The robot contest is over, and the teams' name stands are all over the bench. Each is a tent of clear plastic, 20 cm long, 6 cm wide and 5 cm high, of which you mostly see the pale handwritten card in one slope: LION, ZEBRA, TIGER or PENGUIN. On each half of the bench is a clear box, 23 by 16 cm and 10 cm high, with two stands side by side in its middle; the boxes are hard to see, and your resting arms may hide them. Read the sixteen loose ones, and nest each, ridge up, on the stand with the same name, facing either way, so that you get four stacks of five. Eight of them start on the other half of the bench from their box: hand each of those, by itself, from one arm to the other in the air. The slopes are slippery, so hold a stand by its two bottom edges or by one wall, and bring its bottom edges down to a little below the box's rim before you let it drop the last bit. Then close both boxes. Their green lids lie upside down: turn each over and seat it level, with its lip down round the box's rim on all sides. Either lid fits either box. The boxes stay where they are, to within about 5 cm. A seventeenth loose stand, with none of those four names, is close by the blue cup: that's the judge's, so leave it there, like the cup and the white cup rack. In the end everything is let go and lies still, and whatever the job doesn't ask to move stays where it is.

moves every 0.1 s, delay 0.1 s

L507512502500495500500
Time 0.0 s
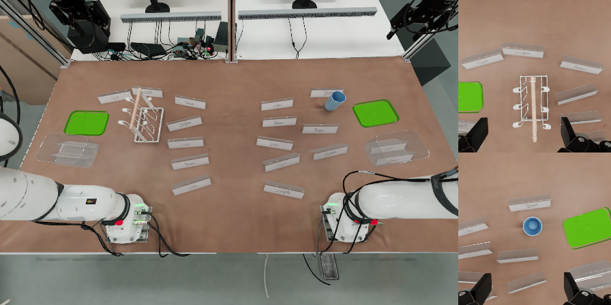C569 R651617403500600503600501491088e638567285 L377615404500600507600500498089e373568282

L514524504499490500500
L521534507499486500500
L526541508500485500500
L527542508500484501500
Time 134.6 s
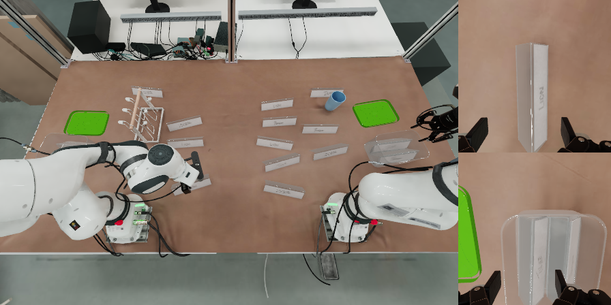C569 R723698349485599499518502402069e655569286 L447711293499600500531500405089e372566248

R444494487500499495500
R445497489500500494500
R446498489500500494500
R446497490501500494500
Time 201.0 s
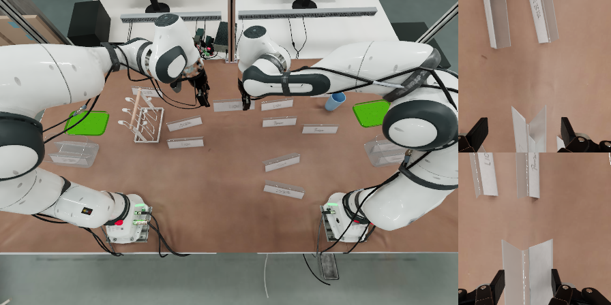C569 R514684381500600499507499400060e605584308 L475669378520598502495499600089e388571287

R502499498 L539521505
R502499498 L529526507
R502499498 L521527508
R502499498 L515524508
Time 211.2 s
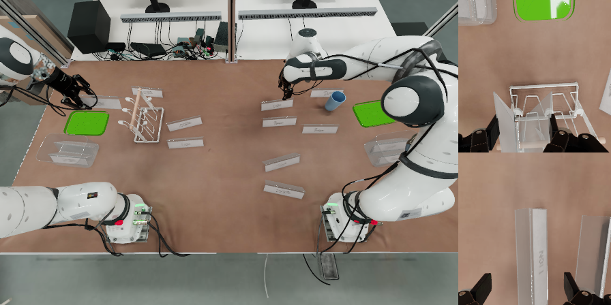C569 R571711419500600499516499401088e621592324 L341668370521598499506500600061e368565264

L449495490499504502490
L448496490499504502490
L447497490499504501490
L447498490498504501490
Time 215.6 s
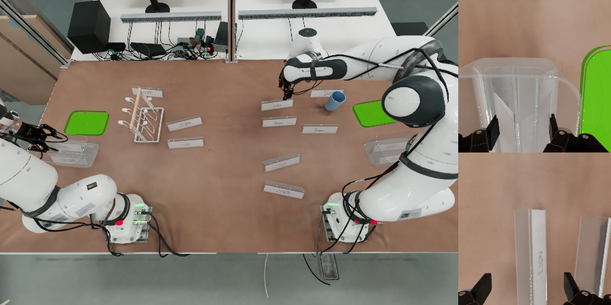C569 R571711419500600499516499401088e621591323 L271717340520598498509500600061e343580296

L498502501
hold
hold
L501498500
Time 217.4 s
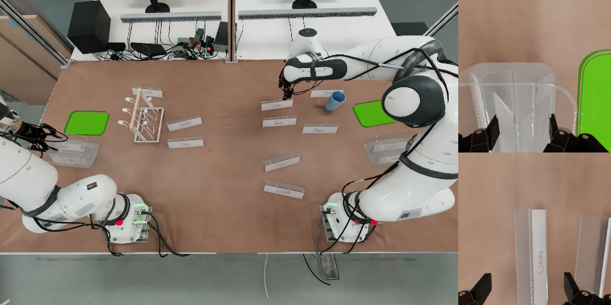C569 R571711419500600499515499401088e621591323 L269717341520598498510500600061e342580297

L502501498
R503507500 L502501498499500500514
R507515501 L502501498499500500510
R512526501500499500500 L502500498500500500510
R515535503 L501500499500500500505
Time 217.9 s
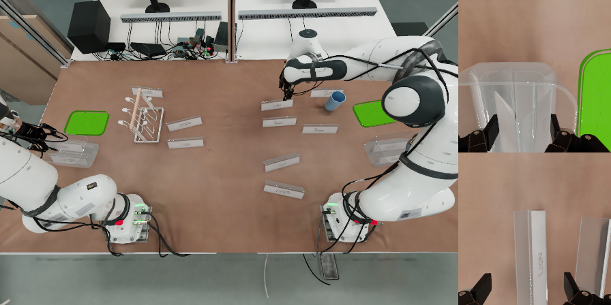C569 R572713419500600500515500401088e621591324 L270717340520598498510500600069e342580297

R516541504 L501487499
R517545506 L500474500
R517545508500497501500 L501463499
R517544508500496500500 L501456498
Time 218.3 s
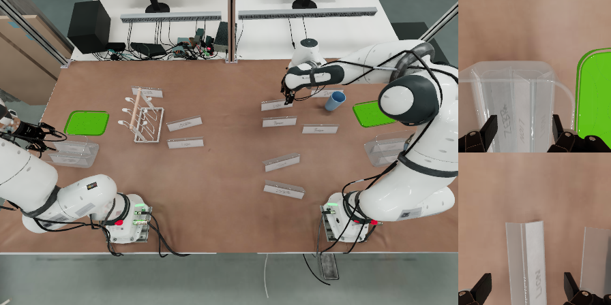C569 R577722418500600499513499401088e622594326 L270714341520598500509498600070e343579295

R512534508500496500500 L500456497
R507525507501495500500 L500462497497501501500
R502517507501495500500 L499469497496501501500
R501510506501495499500 L498481498495501502500
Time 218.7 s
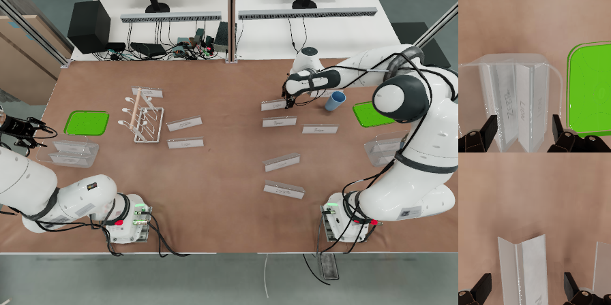C569 R580732419499600499512499401088e622598329 L271702341521598502509496599070e346575289

R501508506500495499500 L497486498495501502500
R501507506500495499500 L496488498495500502500
R501508506500495499500 L495488498495500501500
R501508506500495499500 L495487498496500501500
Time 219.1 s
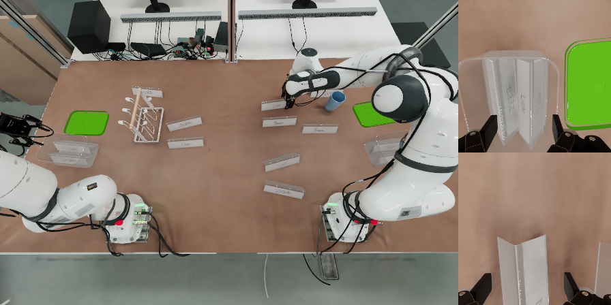C569 R580732419499600500513500401088e622598330 L271697341521598502509496599070e348573286

R501509506500495499500 L494486498496501502500
R501509506500495499500 L494486498496501502500
R501509506500495499500 L495486498495501502500
R501509506501496499500 L495488498495500502500
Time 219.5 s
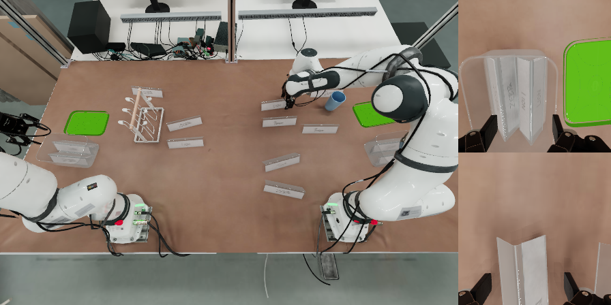C569 R580733418499600499513499401088e622599330 L271695341521598502509496599070e349573285

R501508507501496499500 L495491498495500502500
R500507506500496500500 L494494498495500502500
R500505506 L494496498495501502500
R499502506 L494497498495501501500
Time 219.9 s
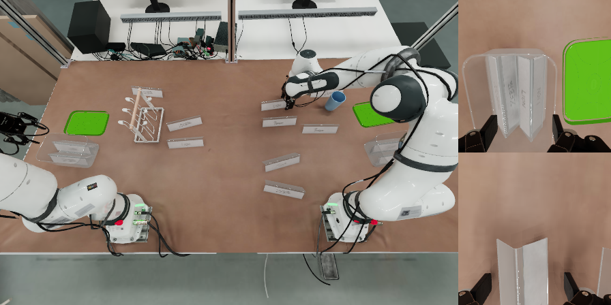C569 R581734419500600500516500401088e622600330 L271693341521598502509496600070e349572284

R499500504 L494497499496501501500
R498499501 L494498500496500501500
R499498498 L495500500
R500498497 L496502500
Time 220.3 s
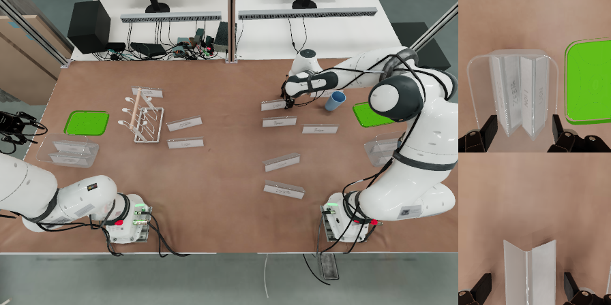C569 R580735421499600500517500401088e623601332 L271691340520598499510499600070e349572284

R501499496 L497504500
R501499497 L497505500
R501499498 L498504500
R501499498
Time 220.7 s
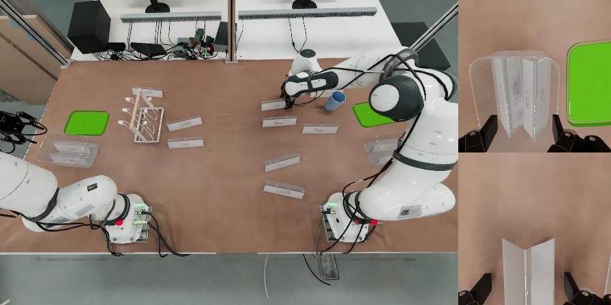C569 R580735420500600500517500401088e623601332 L270692340520598497509501600070e349573286

R501498499
L501498501
L501498500
L502498500
L502499500
L502499500
L502499500
L502499500
L502499500
L502499500
L502499500
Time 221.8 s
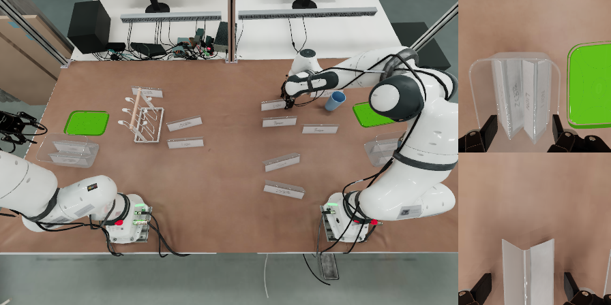C569 R580735420500600499517500401088e623601332 L269692340520598497510501600070e348573286

L502499500
L502499500
L502499500
hold
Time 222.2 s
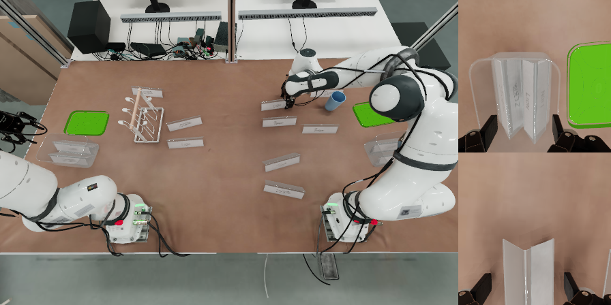C569 R580735420500600499517500401088e623601331 L269692340520598497510501600070e349573286

hold
hold
hold
hold
hold
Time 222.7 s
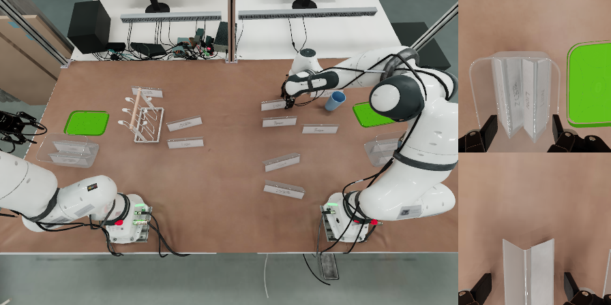C569 R580735420500600499517500401088e623601331 L270692340520598497510501600070e349573286

hold
hold
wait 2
R500500500501501500460 L512498508501500501519
R500500500501501500460 L526497515501500501519
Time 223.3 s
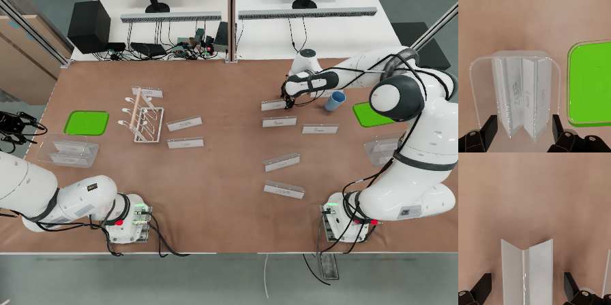C569 R581735420500600499517499401088e623601331 L270692340520598497510501600070e349572285

R500500500501501500460 L536495520501499501519
R499500501501501500460 L543494524500498501506
R500502500500501500460 L544494523
R500502501500501500460 L541494521
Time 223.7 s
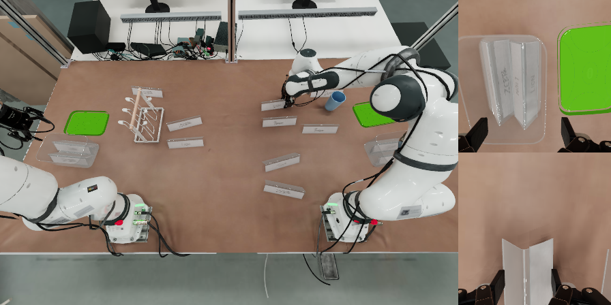C569 R581734420500600500517500401060e623600331 L281691346522598498510499600089e352571283

R499502501500501500460 L539495519499498503500
L538495518499498503500
L537495517499498503500
R500492501 L537495516498498503500
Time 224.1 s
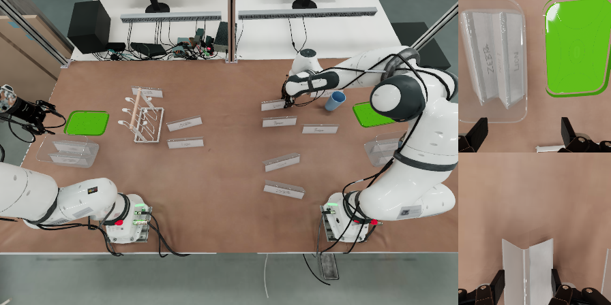C569 R581734420500600500517500401060e623600331 L294689353523597500509498600089e356569279

R500483501 L538495517498498504500
R500475501 L537495517498498504500
R500462500 L537495516498498504500
R500452498 L537495516498498504500
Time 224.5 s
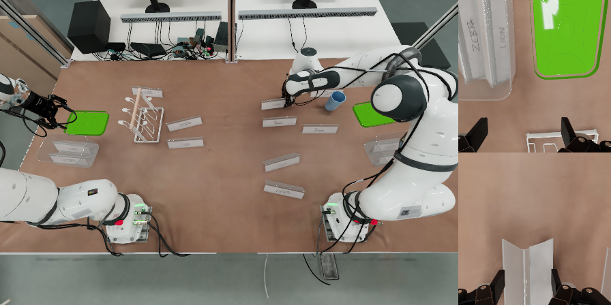C569 R581732421500600501516501401060e623599330 L307687360523597500507499600089e359568277

R499448496 L536495515499498504500
R496446493 L537495515499498504500
R493447490498502501490 L538495515499498504500
R492450489498502502490 L537495514499498504500
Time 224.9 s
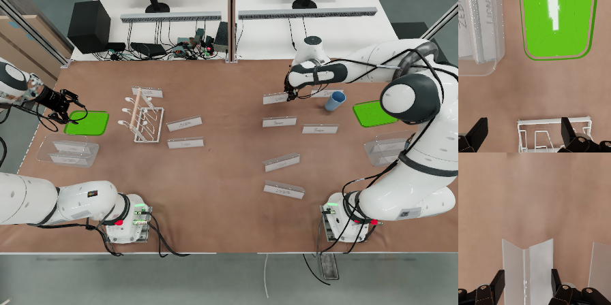C569 R581718422502600502516501401060e624593326 L320685365523597499506499600089e362567274

R486453485498503502490 L538495514499498503500
R481456481498503502490 L539495514499498503500
R477459479498503502490 L539495515500498503500
R471465475498503502490 L540495515500498503500
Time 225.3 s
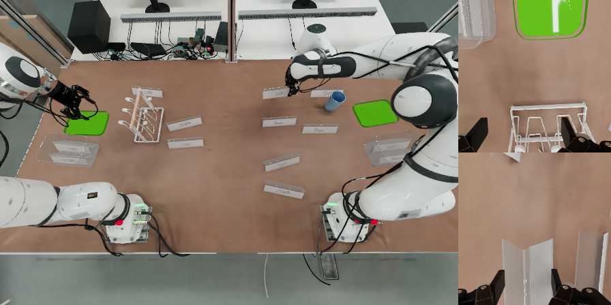C569 R578705420502600502514502401060e624587320 L333684370523597499506500600089e365566272

R466470472498503502490 L542495515500497503500
R464475471498503502490 L541495514500497502500
R461479469497503502490 L542495514500497502500
R460482469497503501490 L543495514500497501500
